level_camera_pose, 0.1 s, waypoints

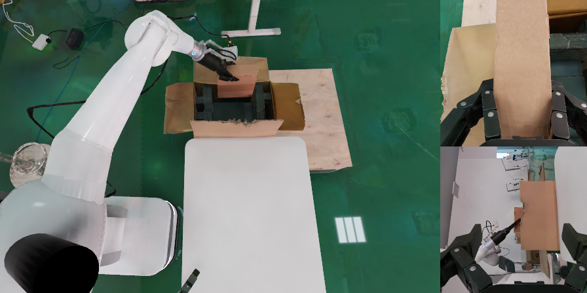R -77 897 -149, 60 0 80, 0 100 0, 94. L 71 919 639, 64 76 12, 2 14 -99, 45. Camera 1122, 0 95 31, 100 0 0
R481724213560500580500600500094 L518730410564576512502514401045

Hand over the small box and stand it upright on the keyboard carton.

L517738413564576512502514401002
